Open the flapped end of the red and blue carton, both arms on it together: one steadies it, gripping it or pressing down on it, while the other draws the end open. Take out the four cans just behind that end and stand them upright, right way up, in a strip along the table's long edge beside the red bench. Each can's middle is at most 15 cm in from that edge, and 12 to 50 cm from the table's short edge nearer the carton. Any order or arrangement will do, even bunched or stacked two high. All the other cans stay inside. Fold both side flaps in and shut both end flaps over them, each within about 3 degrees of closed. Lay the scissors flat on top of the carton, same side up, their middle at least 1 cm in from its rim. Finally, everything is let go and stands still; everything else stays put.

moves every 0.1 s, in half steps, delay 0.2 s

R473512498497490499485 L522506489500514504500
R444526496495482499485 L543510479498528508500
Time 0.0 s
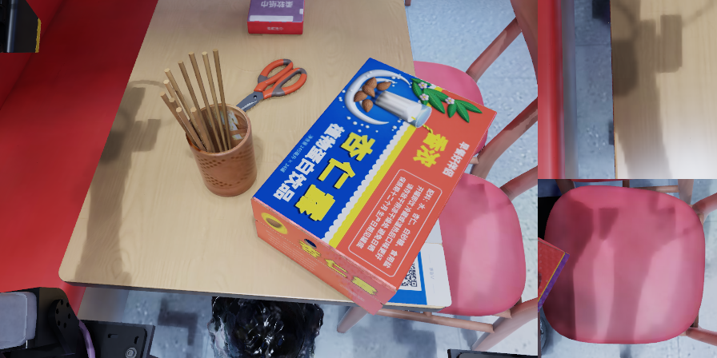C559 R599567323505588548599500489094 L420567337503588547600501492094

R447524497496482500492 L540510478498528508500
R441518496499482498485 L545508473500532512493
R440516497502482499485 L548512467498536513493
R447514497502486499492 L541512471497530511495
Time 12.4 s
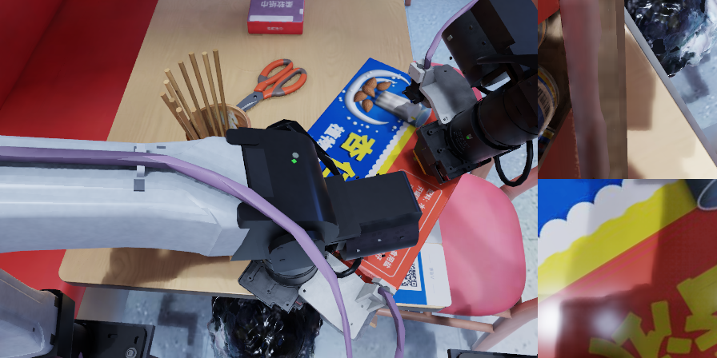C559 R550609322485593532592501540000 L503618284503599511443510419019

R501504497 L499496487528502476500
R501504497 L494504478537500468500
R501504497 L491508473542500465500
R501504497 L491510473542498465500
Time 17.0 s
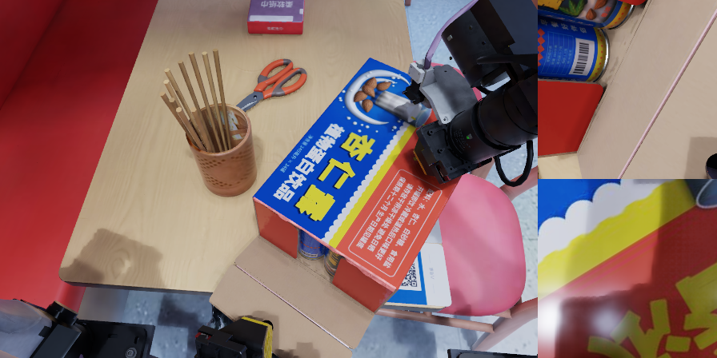C559 R550609322485594532592500540000 L495624271546559567506573432000

R499504498 L502502496
R499504498
R499504498
R499504498
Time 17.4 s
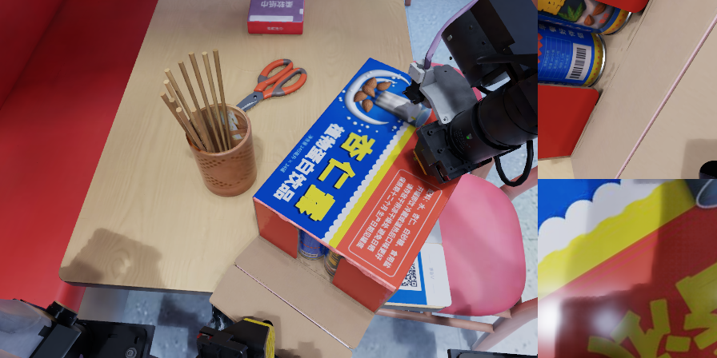C559 R550609322485594532592500540000 L495624270546559566508571430000

R499504498
R499504498
R499504498
R499504498
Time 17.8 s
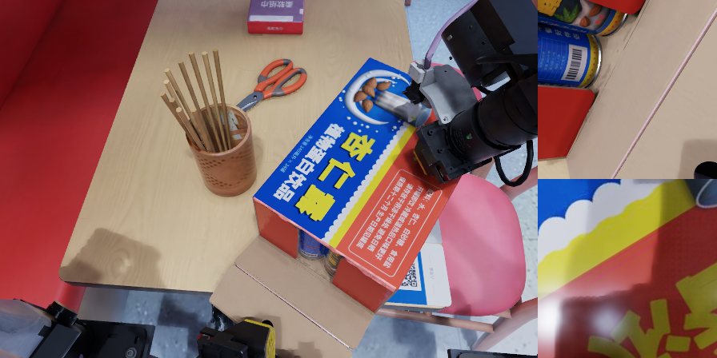C559 R550609322485594532592500540000 L496624270547560565508570429000

R499504498
R499504498
R499504498
R499504498
R499504498
R499504498
R499504498
R499504498
R499504498
R499504498
R499504498
R499504498 L503502505495490491500
R499504498 L506506510487482482500
R500504500 L510510517481474472500
R499504498 L513514518478470467500
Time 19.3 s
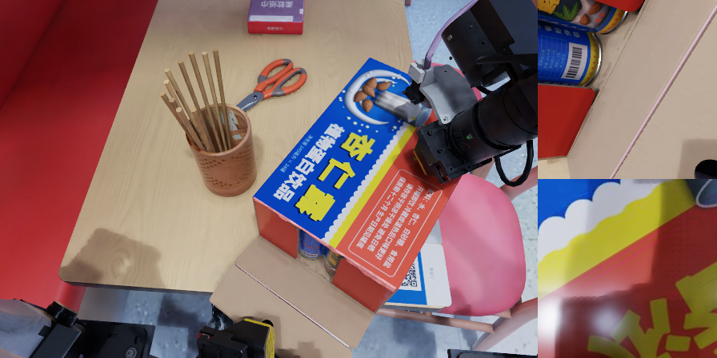C559 R550609322485594532592500540000 L496624270546560565509570429000

R499504498 L516514516474468464500
R499504498 L519514512472468461500
R500504500 L519518512472468461500
R499504498 L519522512472468461500
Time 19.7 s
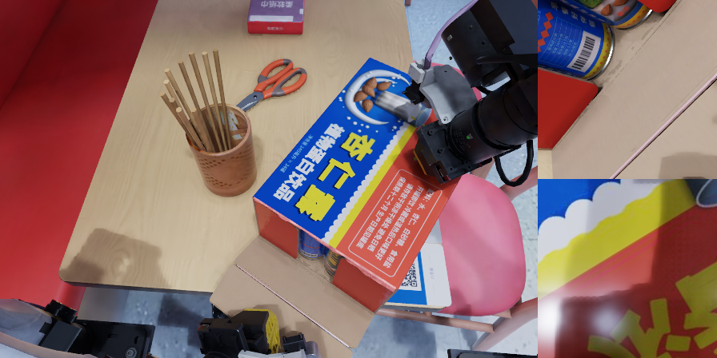C559 R550609322485594532592500540000 L497626274545559567529561426000

R499504498 L521520511472468461500
R499504498 L521520511472468461500
R499504498 L521518511472468461500
R500504500 L520518514472468461500
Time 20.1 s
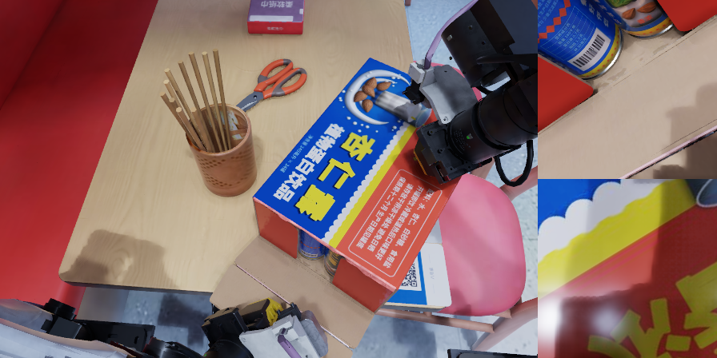C559 R550609322485594532592501540000 L498628277545559567551544426000

R500504500 L519520512473470463500
R500504500 L519520512473470463500
R500504500 L520524509475474466500
R500504500 L519526508476474468500
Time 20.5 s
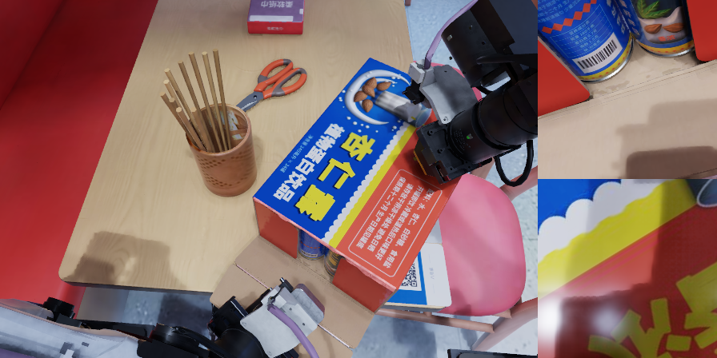C559 R550609322485594532592501540000 L500629280545559567567527431000

R500504500 L517532506480480475500
R500504500 L515536505485484479500
R500504500 L513538502489490486500
R500504500 L511536498492494491500
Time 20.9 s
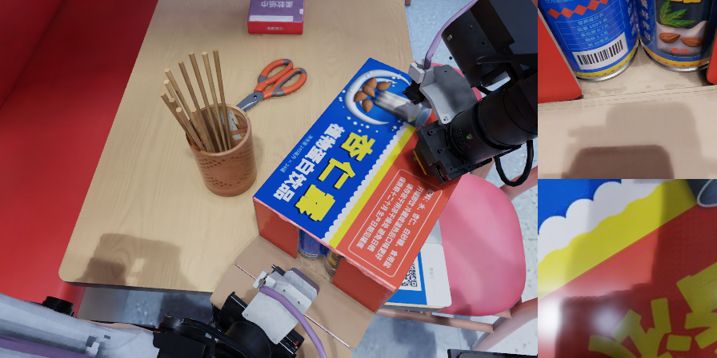C559 R550609322485594532592501540000 L502633283545559567579508439000

R500504500 L512530497493498492500
R500504500 L510522497496498493500
R500504500 L508520498
R500504500 L505522497
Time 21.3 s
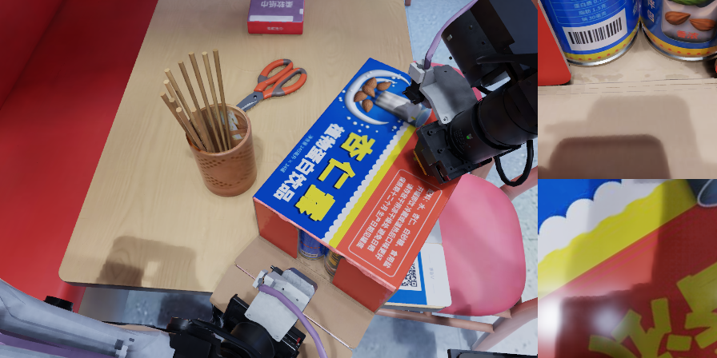C559 R550609322485594532592501540000 L503637283545559567581504442000

R500504500 L503526498
R500504500 L502528499
R500504500 L502526499
R500504500 L502518499
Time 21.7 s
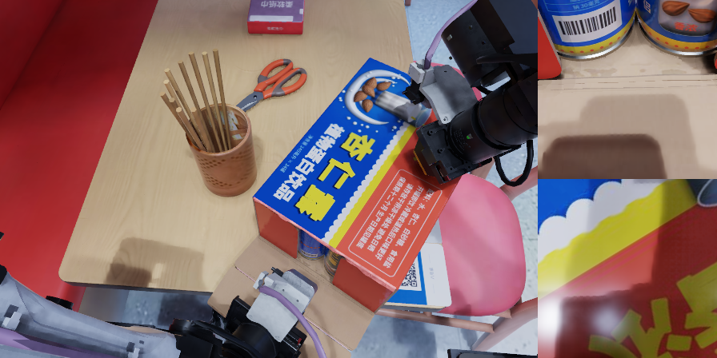C559 R550609322485594532592501540000 L503640283546559566581502442000

R500504500 L502514499
R500504500 L502510499
R500504500 L502512499
R500504500 L500512500
